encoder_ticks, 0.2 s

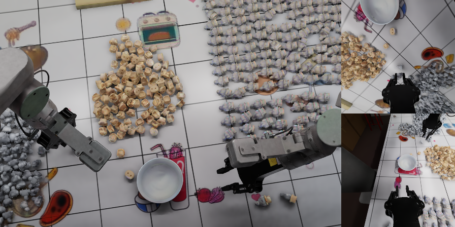R joints 32 55 -72 -109 22 18 40, 250 -60 58, -7 69 -72, 100 6 -4, 28. L joints -71 53 97 -90 11 -5 -67, 393 255 39, -3 -6 -100, -70 71 -2, 20. Camera 118 75 894, 32 -5 -95, -16 -99 0
2414,2675,1225,810,2298,2256,2503,28,1244,2656,3156,1022,2174,1990,1286,20

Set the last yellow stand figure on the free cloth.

2465,2534,1225,829,2290,2419,2474,28,1245,2709,3126,1054,2084,1850,1321,0
